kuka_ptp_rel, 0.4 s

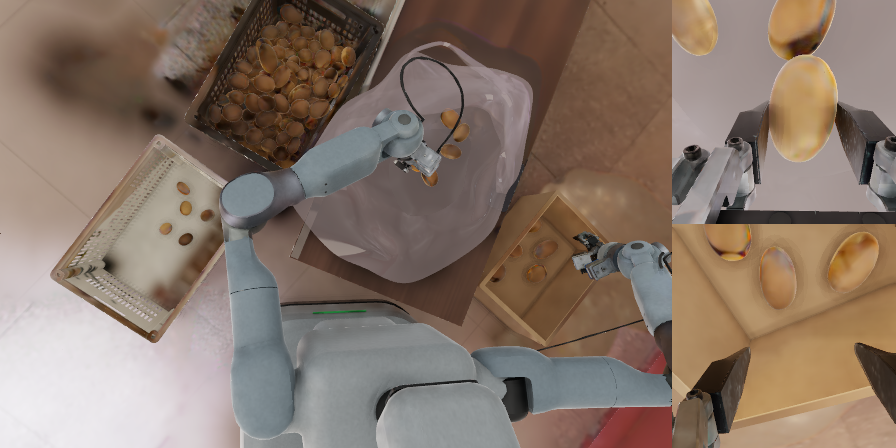R joints -73 -13 -19 75 -21 25 -19, 211 -760 237, 6 -20 -98, 91 42 -3, 70. L joints -11 -83 59 -70 -9 18 63, 468 -198 315, -6 -41 -91, -78 59 -21, 39. Camera 308 200 1468, -1 -15 -99, -2 -99 15

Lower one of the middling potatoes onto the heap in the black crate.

R: PTP_REL {A1 0.54, A2 -1.64, A3 -0.39, A4 1.70, A5 1.05, A6 -0.32, A7 -0.44}
R: GRIP(71.0)
L: PTP_REL {A1 -1.47, A2 0.60, A3 -0.75, A4 -1.10, A5 -0.61, A6 0.74, A7 1.28}
L: GRIP(0.0)
